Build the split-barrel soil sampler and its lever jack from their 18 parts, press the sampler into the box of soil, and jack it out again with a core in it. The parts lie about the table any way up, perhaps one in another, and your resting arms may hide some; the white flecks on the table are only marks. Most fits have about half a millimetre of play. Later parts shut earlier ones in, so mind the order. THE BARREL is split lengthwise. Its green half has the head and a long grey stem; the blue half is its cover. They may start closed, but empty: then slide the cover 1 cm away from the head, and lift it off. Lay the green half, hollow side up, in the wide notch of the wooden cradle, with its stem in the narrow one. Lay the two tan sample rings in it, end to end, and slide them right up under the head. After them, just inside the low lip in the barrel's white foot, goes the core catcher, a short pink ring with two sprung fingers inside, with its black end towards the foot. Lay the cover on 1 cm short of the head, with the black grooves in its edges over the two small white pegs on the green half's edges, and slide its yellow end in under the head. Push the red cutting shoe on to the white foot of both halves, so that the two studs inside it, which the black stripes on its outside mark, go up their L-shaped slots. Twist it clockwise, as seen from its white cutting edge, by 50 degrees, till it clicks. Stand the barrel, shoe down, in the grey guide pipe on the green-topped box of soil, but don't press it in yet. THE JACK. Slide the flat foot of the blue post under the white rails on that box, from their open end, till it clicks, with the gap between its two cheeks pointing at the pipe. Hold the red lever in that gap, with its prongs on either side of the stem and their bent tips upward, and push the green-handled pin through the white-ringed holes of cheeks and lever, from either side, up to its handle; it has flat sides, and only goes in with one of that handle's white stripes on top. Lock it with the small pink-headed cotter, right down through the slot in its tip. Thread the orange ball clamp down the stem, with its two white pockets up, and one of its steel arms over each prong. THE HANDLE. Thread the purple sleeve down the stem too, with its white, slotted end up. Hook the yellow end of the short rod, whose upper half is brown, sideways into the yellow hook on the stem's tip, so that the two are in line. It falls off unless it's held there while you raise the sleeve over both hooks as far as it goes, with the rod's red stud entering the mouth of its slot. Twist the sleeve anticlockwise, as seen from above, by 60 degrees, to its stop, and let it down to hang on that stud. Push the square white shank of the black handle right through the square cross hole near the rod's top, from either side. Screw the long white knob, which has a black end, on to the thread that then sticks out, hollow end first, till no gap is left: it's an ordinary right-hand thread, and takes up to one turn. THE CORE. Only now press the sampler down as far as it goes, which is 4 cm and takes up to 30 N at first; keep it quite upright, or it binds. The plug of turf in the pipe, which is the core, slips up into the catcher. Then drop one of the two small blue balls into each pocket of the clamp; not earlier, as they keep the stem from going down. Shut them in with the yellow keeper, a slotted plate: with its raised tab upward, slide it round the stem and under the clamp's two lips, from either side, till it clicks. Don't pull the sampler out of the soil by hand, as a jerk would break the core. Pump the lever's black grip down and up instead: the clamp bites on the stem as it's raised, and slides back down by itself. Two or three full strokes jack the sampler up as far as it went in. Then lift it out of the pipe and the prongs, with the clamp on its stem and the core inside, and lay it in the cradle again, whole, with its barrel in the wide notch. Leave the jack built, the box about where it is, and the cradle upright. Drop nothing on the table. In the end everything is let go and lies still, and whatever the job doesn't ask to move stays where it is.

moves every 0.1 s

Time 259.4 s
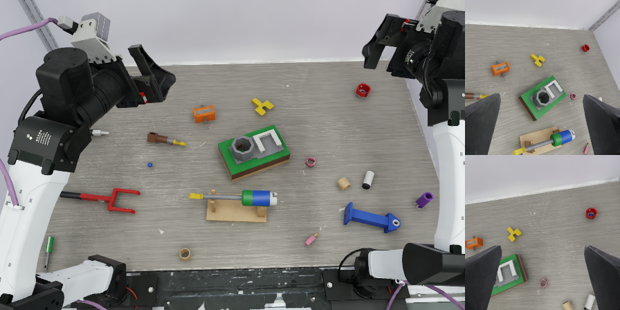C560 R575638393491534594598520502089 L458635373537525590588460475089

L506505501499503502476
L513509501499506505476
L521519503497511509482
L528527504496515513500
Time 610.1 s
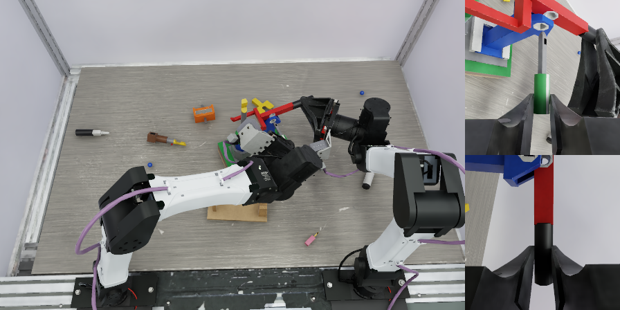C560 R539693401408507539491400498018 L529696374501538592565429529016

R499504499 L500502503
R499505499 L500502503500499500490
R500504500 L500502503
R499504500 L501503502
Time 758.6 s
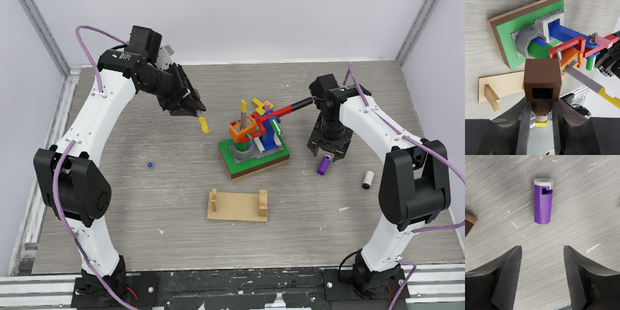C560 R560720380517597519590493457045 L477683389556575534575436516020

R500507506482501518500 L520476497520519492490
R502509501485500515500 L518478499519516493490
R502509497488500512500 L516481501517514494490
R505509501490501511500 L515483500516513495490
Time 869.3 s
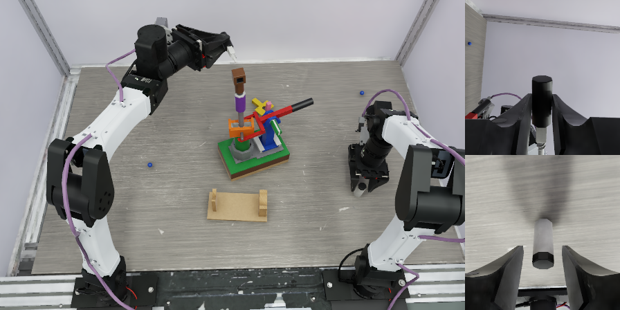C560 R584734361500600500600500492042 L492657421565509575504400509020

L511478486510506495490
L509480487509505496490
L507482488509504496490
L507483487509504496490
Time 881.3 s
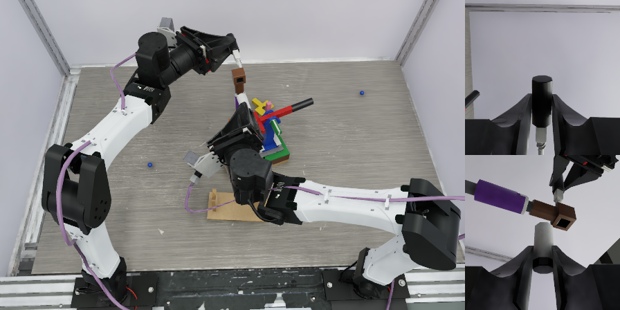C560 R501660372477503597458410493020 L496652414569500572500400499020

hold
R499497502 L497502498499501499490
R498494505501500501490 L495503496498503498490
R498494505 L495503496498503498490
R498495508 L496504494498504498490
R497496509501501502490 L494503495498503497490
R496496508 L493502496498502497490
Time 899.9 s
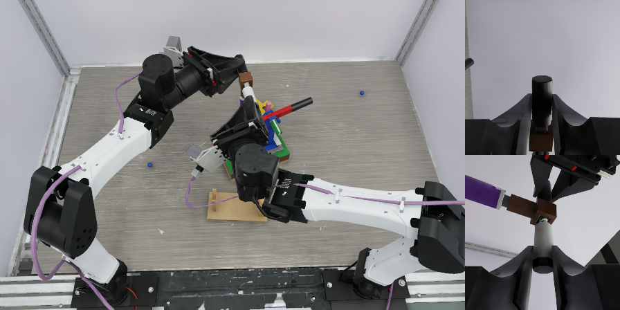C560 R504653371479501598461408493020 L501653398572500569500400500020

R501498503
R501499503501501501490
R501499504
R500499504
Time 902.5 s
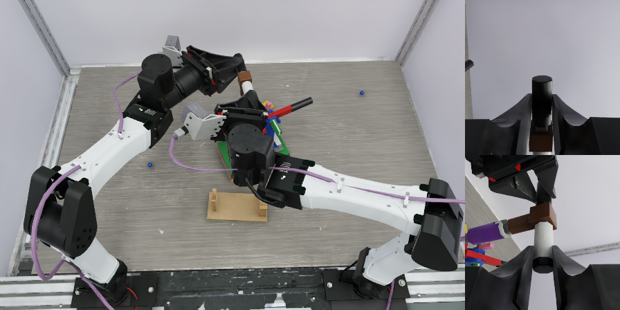C560 R504652375482503598542410511020 L500652398572499570500400499020

R501493496489497568490
R502497496488497567490
R502500495487498566490
R503500495486498566490
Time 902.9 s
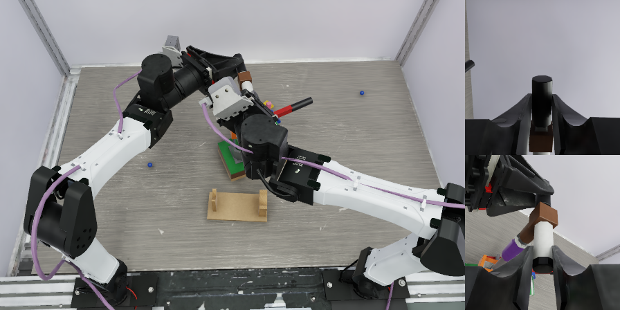C560 R505652375479504598585451520020 L500653398572500570500400499020

R502500495486498566490
R502500495486498566490
R503501495486499566490
R503502495486499567490
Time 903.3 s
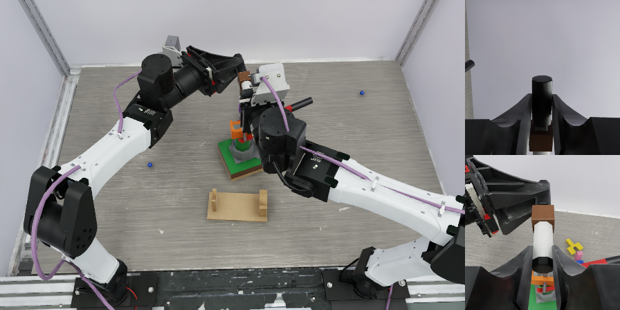C560 R506652375476505597597510524020 L500653398572500570500400499020

R503502495486500567490
R503503495486500566490
R503503496487501566490
R504503496487502566490
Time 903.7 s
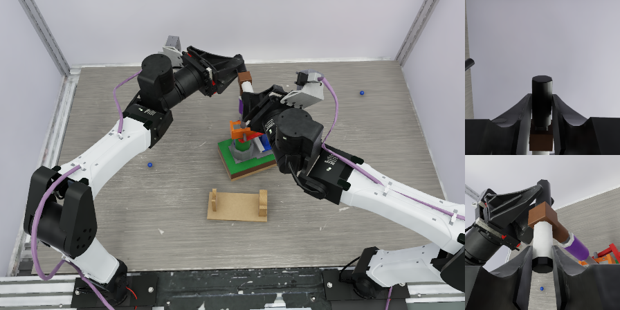C560 R506652375474504596574565518020 L501653398572500569500400499020

R504504497487502566490
R504504497486502565490
R505505497487502565490 L499500502
R504505497487501565490 L499500502
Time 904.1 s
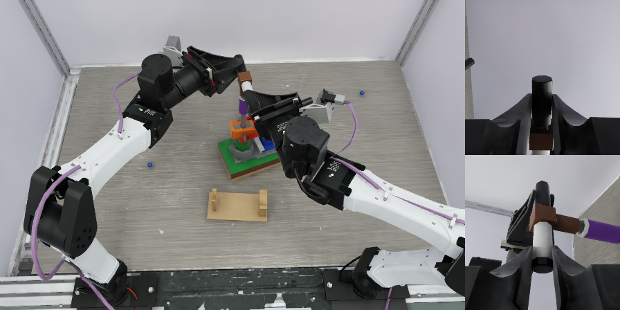C560 R506653375474502597524597505020 L501653398573500569500400499020

R503505496487501566490 L499500502
R502505496488500556490 L499500502
R502504496490500547490
R502504496493500531490 L499500502
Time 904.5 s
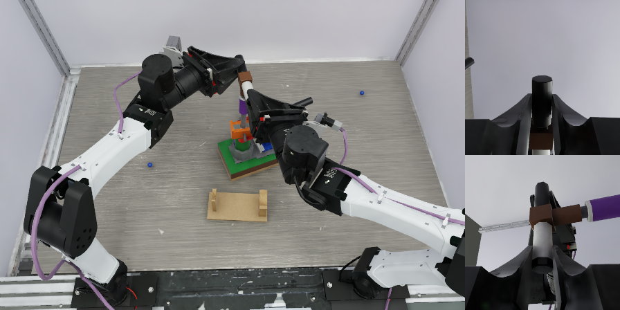C560 R507654375474501597475597493020 L501653398573500569500400499020

R501503496496501519490
R501503496497501511490
R501503496498501507490
R502503496499501505490
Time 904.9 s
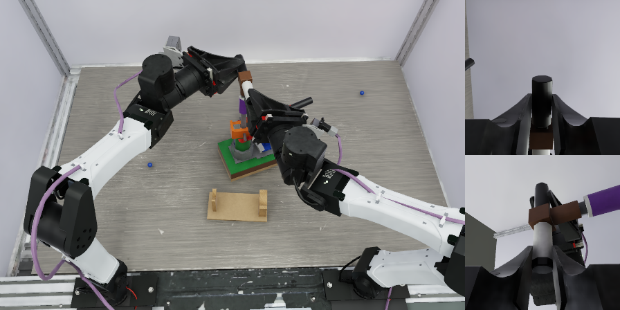C560 R507654376474501597465593490020 L501653398572500569500400499020

R502503496499501504490
R502503496
R502502497
R502502497
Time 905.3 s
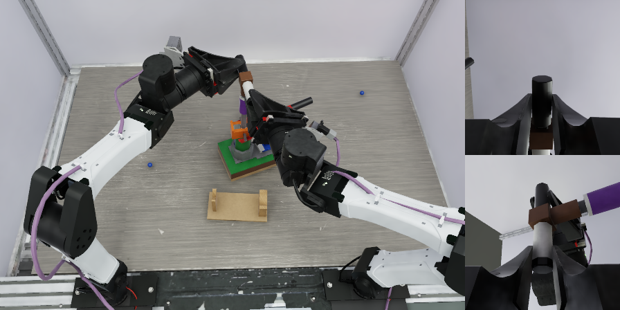C560 R507654375475500597461592490020 L501653398573500569500400499020

R501502498
R501502498
R501502499
R501502499 L498500501
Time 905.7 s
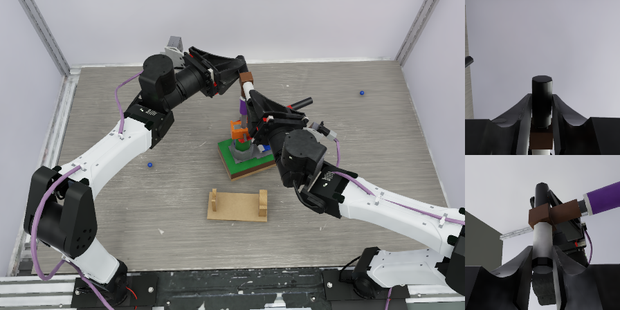C560 R507654375475500597461592490020 L502653397573500568500400499020

R501502500 L498500502
R501502500 L498500502
R500502500 L498500502
R500502500 L498500502
R500502500 L498500502
R500502500 L498500502
L498500502
R500502500 L498500502
R500502500500500498540 L498500502
R500502500500500498540 L498500502
R499501500500500499540
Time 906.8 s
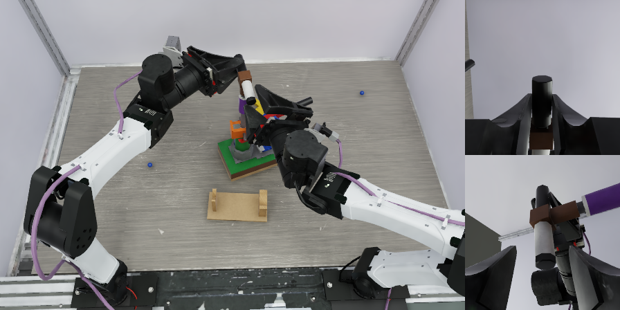C560 R508655375476501597462592490059 L500653398572500570500400499020

R497500501501499500514 L502500498
R496500501501498500510 L504500496
R496500501 L504500496
R496500501 L503500496
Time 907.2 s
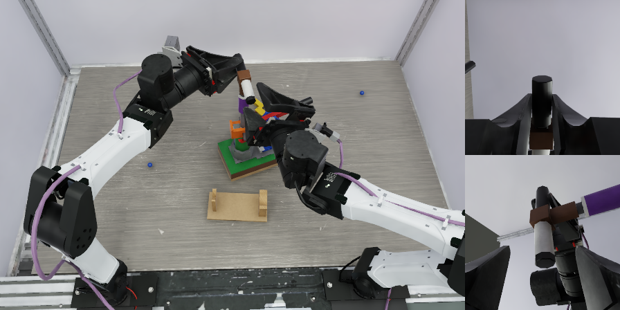C560 R508655375476501597463593490070 L500653399571500570500400499020

R496499500 L503500497
R496499500 L503500497
R497500500 L503500497
R498500500 L503500497
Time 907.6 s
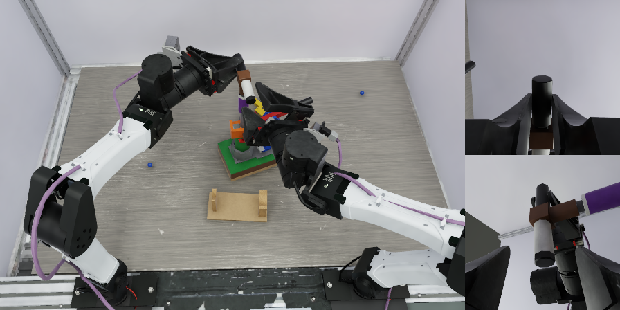C560 R507655375475501597463592490070 L500653399571500570500400499020

L502500497
L501500498
hold
hold
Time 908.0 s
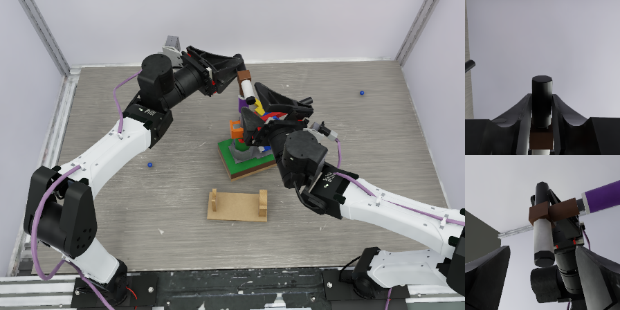C560 R507655374474500597463592490070 L500653398572500570500400499020

hold
R501495501502501490500
R502489502505502480500
R502487502509502462500
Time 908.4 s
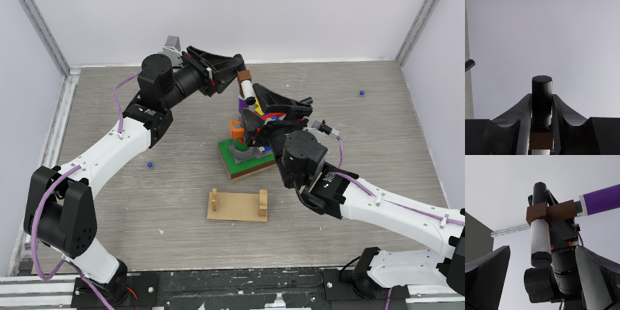C560 R507655374474501597472596492070 L500653398572500570500400499020

R502485501512502448500
R503486501513503437500
R505490501514504431500
R505494500513504427500
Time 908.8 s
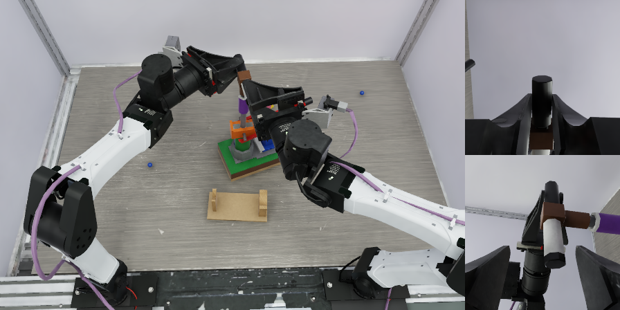C560 R507650375475499597523597507070 L500653398572500569500400499020

R506498501513505425500
R504501500513505424500
R504502500513505424500
R506501500513506424500
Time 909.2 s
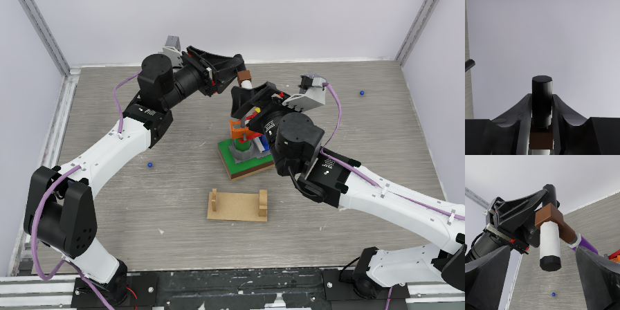C560 R506651375475500597578559520070 L500653398572500569500400499020

R506498499514506424500
R506496499514505425500
R507495499514505426500
R507497500514504426500
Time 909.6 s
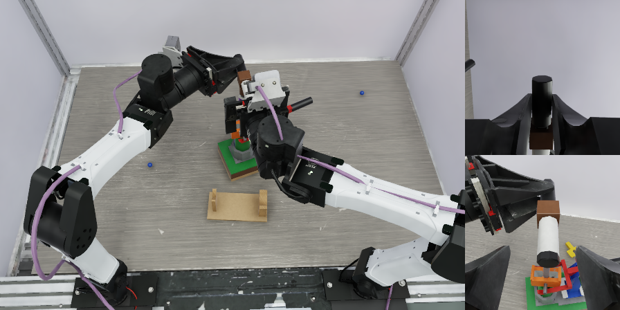C560 R504653374476502597597490524070 L500653398572500569500400499020

R506499499515504426500
R505496499516503427500
R504492499517502428500
R505492499514502440500
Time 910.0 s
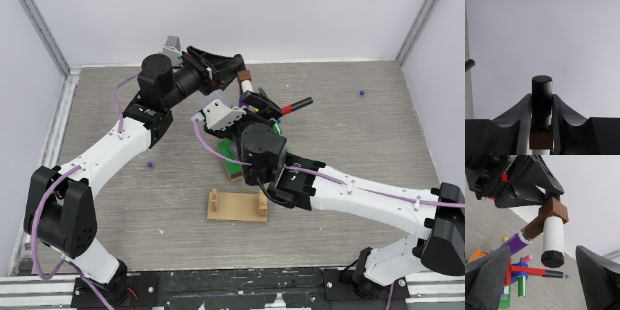C560 R503655374476502597566427518070 L500653398572500569500400499020

R505493499512503450500
R505493499508503469500
R505493498505503483500
R504494498503503493500
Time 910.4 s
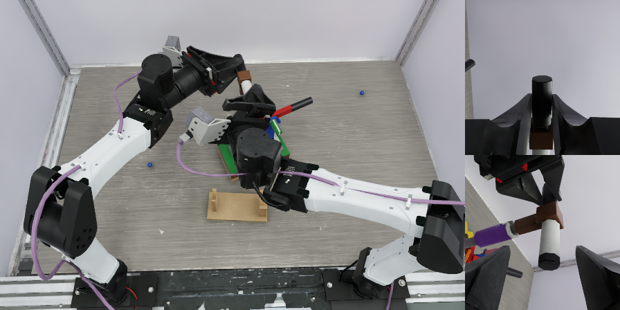C560 R504654375476501597538408510070 L500653398572500569500400499020

R504495498502503498500
R503496498
R503498497
R502499498
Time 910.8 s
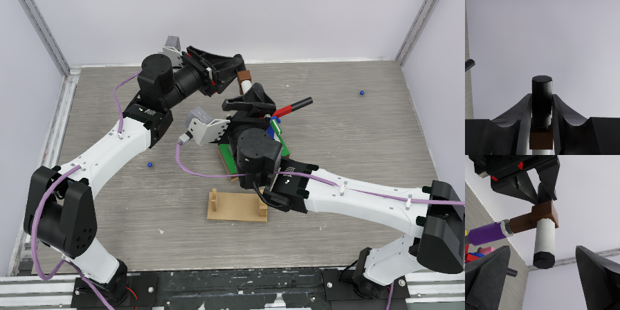C560 R504653374477500597536407509070 L500653398572500569500400499020

R502499499
R501500500
hold
hold
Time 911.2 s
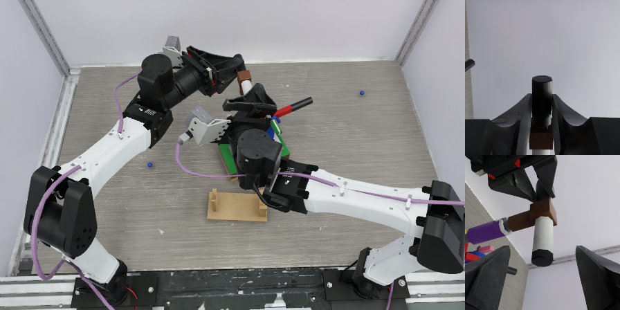C560 R505653374479500598537407508070 L500653398572500569500400499020

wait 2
R499500502
R498499504
R498499505
R498499506
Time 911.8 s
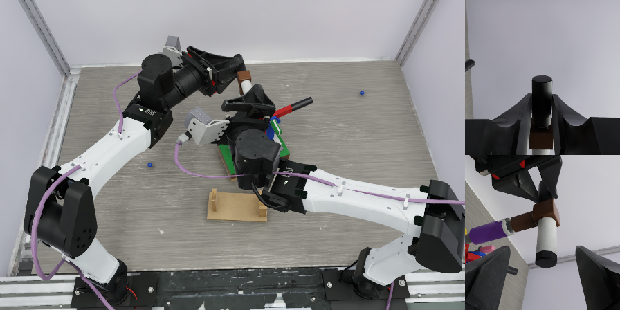C560 R504654374479500598536407508070 L500653398572500569500400499020

R498497505500500502460
R498496503500499502460
R499494503500499502460
R500494503500499502476
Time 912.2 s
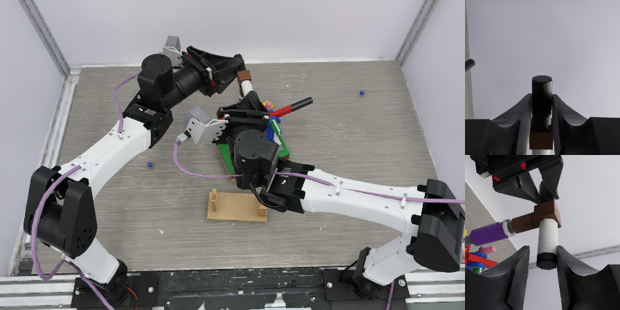C560 R504654375479500598537407508029 L500653398572500569500400499020

R500496503500499501481
R498500502499498499489
R498500502499498499490
R498500502499498499490
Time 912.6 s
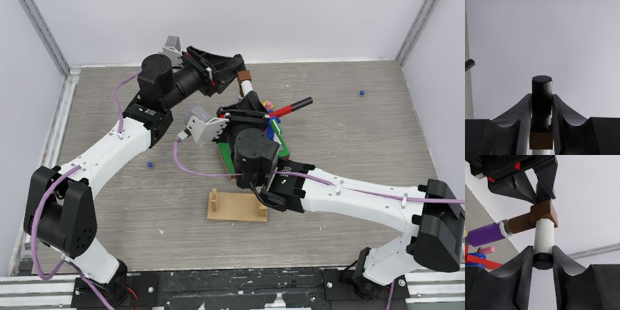C560 R504653375480499598538408507020 L500653398572500570500400499020

R498500502
R498500502
hold
hold
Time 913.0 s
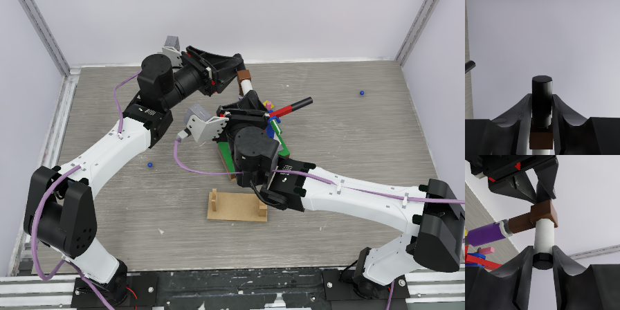C560 R504653375480500598537408508020 L500653399571500570500400499020

hold
hold
hold
hold
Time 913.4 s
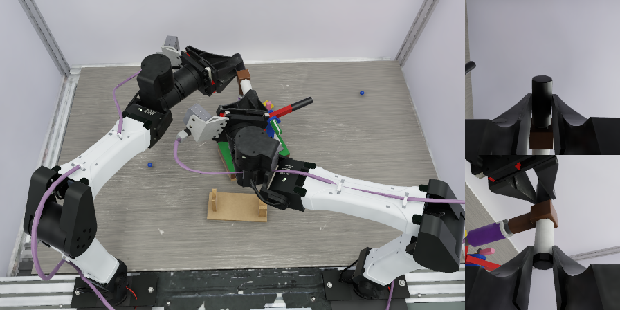C560 R504653375479500598537408508020 L500653399571500570500400499020

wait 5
R499496499499499510490
R498492500498498520490
R498495500495498534490
R498499499493497544490
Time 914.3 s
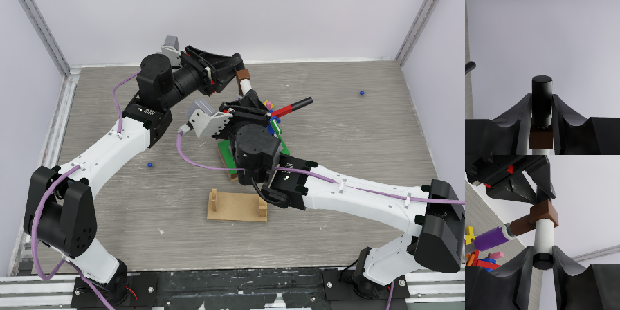C560 R504653376478500598552415512020 L500653399571500570500400499020

R499499499492497552490
R499498499491497557490
R500498499490497559490
R500499499490497561490
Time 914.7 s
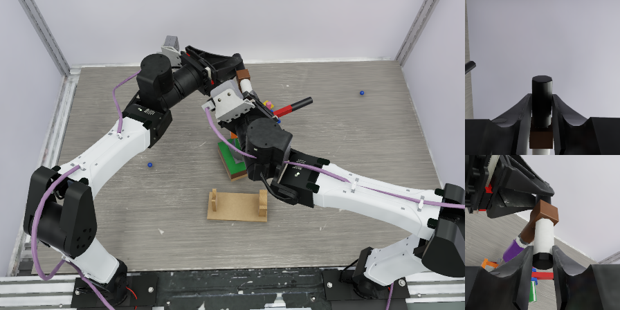C560 R504652376476500597585452520020 L500653399571500570500400499020

R500499498490497561490
R501499498491498561490
R501499498490498561490
R501499499490499561490
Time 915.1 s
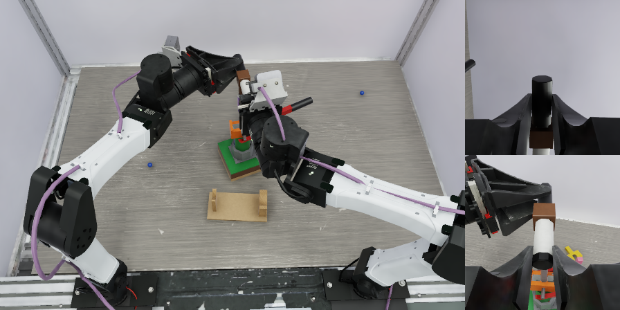C560 R505652375475498597597506525020 L500653398572500569500400499020

R502500499490499561490
R502500500490499561490
R502500500490499561490
R502500500490500561490
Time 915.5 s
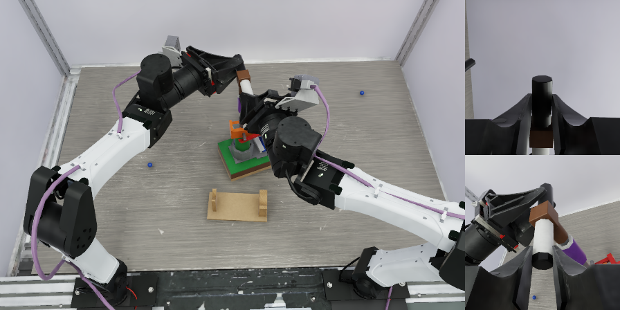C560 R505653376475496597578559522020 L500653398572500569500400499020

R502501500490500561490
R503501500490500562490
R502501500490500563490
R502501500490499564490
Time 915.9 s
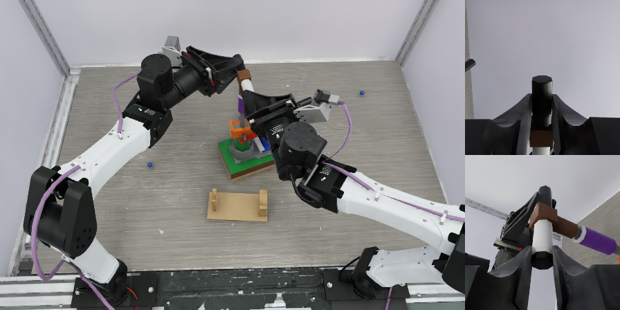C560 R506653376478495597538591513022 L500653398572500569500400499020

R500501499490498565490
R499501498490498566490
R499501498491498557490
R499500498493499547490
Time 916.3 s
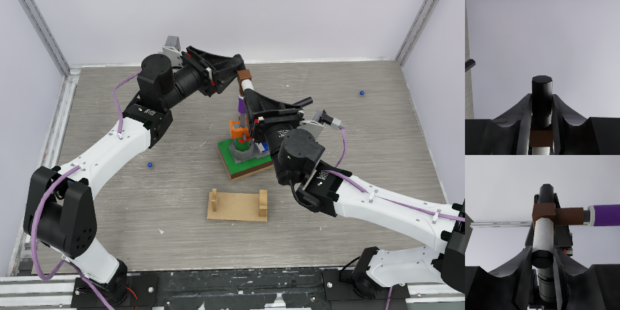C560 R506654376478495597485599502021 L500653398572500570500400499020

R501501499495500531490
R501501499498501520490
R502501499499502513490
R502501499500502510490
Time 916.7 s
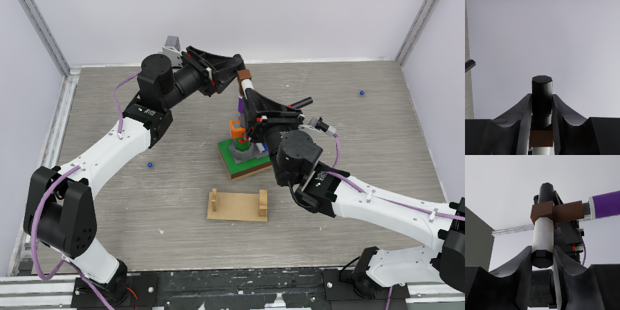C560 R505654376478496597470595497021 L500653398572500570500400499020

R502501499500502508490
R502501499500502507490
R502501499501503506490
R502501499500503504490
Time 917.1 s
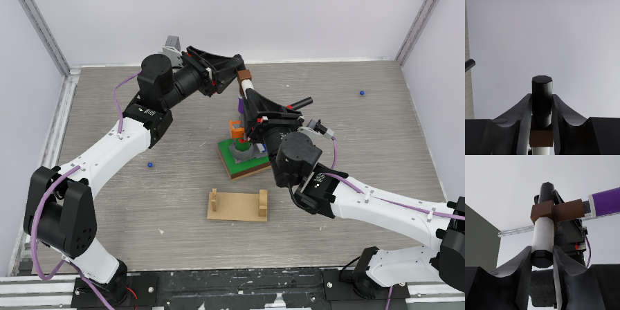C560 R505654376478495597466594497021 L500653398572500569501400499020

R502501500
R502501501
R502501501
hold
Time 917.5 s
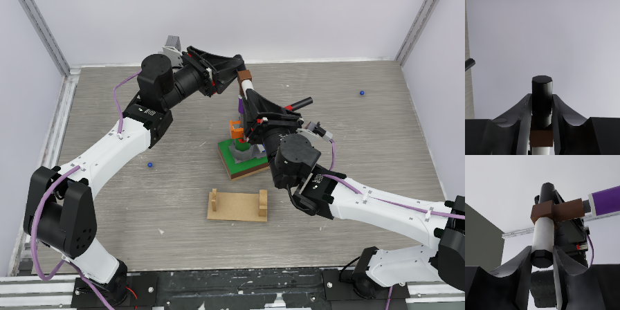C560 R505654375479494598463593498021 L500653398572500569501400499020

R503496501501504499490 L500495500501502499490
R506491503501507500490 L501490499502504499490
R505492503501511501490 L503491498502509499490
R504492503501514500490 L506491497502513499490
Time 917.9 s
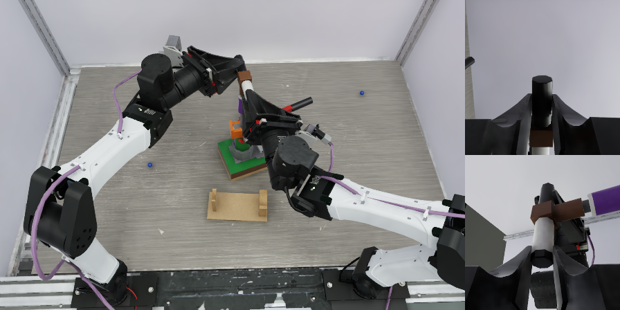C560 R505654375483494598462592499021 L501653397574500567501400499020

R503492504500517500490 L507491498502517500490
R502492503500518499490 L508492498502519500490
R502493503500519498490 L508492497502519499490
R502493503500519498490 L507492497502520499490
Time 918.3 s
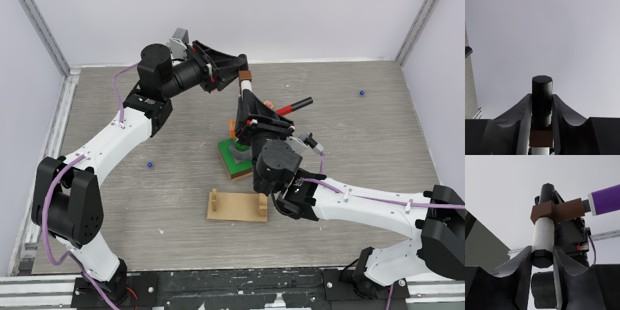C560 R504654375498494600460592505021 L503652398583500556501400499020

R501495503500516497490 L505494498502516499490
R500497503500513496490 L504496500501513499490
R499499502500509496490 L502497502501509499490
R499499503499507496490 L501497503501507499490
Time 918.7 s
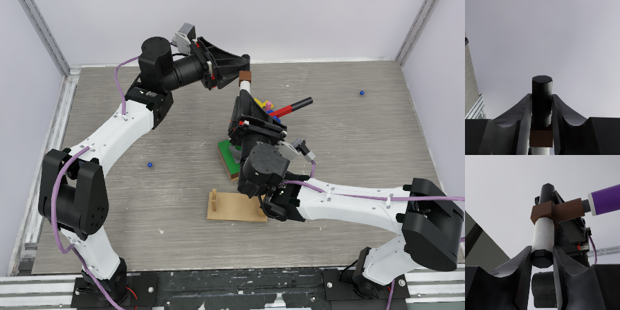C560 R503654375509494599461591509021 L504652398588500547501400498020

R498499503499505495490 L500500505500505499490
R497500504499504494490 L500501506499504500490
R497500504499503494490 L499501506499503500490
R497500504499502494490 L499501506
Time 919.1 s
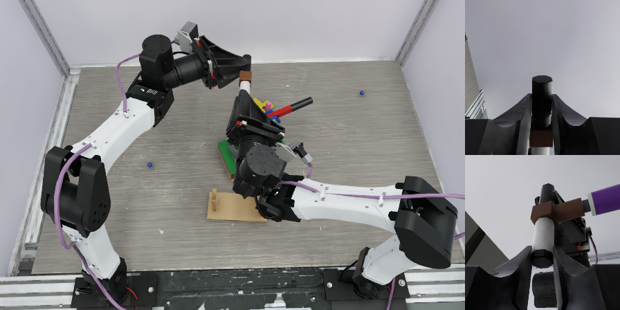C560 R502654375512493599461591511021 L505652397590500544501400498020

R497500504499501494490 L498501506
R498500504499501494490 L498501507
R498500504498501494490 L498501507
R498500504498500494490 L498501506
